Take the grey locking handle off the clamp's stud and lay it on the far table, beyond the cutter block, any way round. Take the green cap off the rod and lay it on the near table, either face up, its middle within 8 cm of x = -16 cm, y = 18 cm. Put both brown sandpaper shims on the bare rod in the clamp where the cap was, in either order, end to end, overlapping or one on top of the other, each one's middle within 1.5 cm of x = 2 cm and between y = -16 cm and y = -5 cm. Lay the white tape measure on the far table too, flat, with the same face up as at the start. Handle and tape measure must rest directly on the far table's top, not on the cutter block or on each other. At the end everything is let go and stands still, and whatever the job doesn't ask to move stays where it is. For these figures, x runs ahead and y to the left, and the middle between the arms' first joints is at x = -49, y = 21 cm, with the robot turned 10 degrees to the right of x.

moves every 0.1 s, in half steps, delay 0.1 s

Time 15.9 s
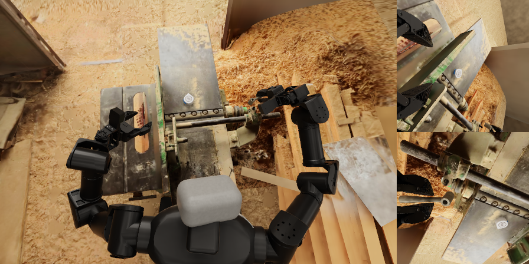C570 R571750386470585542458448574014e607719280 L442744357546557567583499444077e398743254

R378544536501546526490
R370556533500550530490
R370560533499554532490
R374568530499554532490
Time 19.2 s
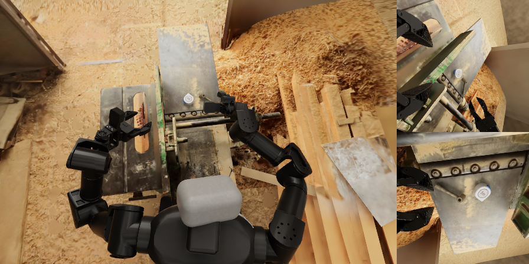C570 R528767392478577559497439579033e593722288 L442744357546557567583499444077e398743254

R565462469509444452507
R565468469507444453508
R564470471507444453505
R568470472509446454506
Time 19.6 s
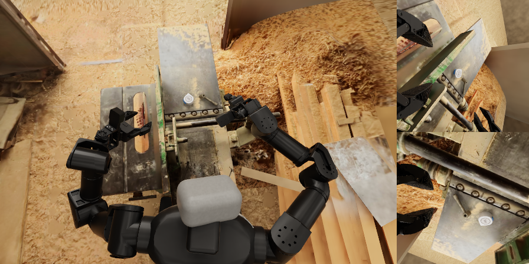C570 R539761384480582554446445563041e608709284 L442744357546557567583499444077e398743254

R572472473506446455500
R574474472506444455506e529460481
R578474474509446454500e523464483
R579480472507450458500
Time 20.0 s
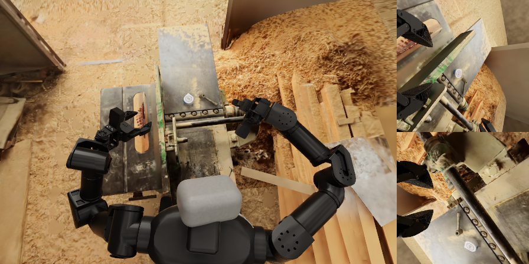C570 R553756377485585550410467529047e616699280 L442744357546557567583499444077e398743254

R576480473506452460500
R570494479504460467500
R558504483503468474500
R542514490503480482500
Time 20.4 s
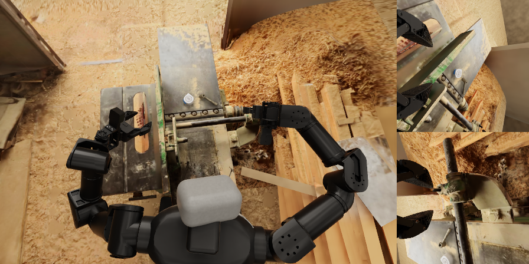C570 R567754371491586550400492496048e620692277 L442744357546557567583499444077e398743254

R526516495502486488500
R510512497500492494500
R504504500
hold
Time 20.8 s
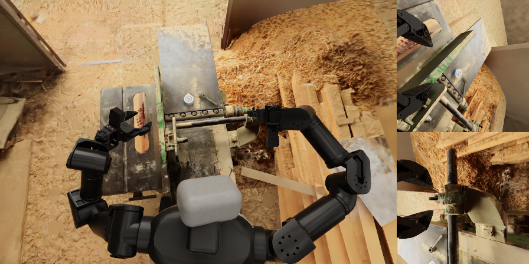C570 R571756370493586550401500487048e621691276 L442744357546557567583499444077e398743254

hold
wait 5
R500518511
R499536521
R500550523
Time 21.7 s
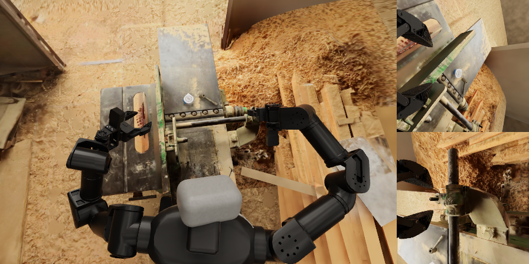C570 R571757372493586550401500487048e620692277 L442744357546557567583499444077e398743254

R500554523
R501544520
R499536515
R500530513
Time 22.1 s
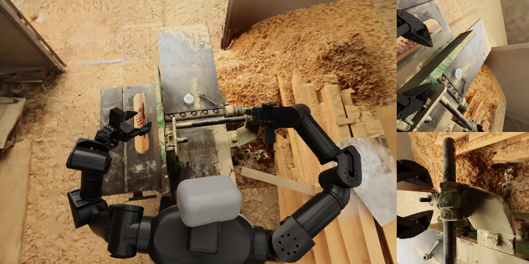C570 R571766377493586550401500487048e617694280 L442744357546557567583499444077e398743254

R498528510
R500518504499502502460
R500508500499502502460
R501504498500500500460
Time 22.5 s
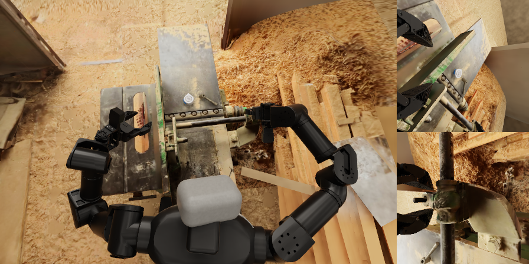C570 R571770379493586550401500487035e615696281 L442744357546557567583499444077e398743254

R501504498500500500470
R501504498500500500470
R501502498500502500470
hold
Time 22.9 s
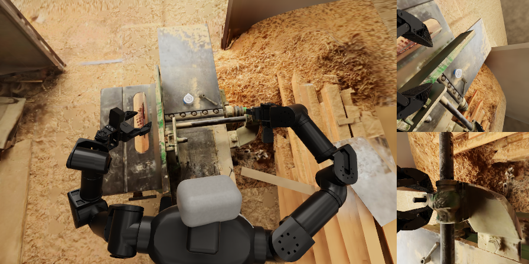C570 R571770379493586550401500487031e615696281 L442744357546557567583499444077e398743254

hold
hold
hold
hold
